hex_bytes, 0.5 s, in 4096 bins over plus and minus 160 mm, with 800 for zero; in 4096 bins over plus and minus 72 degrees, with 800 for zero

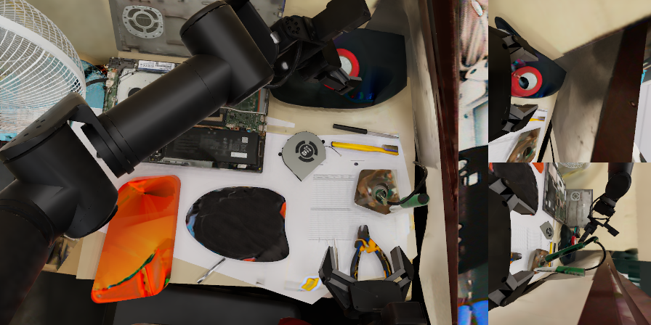R 267 739 64, -1 27 96, 100 0 1, 107. L 251 704 383, 76 60 24, 30 0 -95, 89. Camera 849, 9 96 26, 100 -9 0

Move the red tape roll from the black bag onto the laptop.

80080080080080080000072B7F38CD8008008002BE
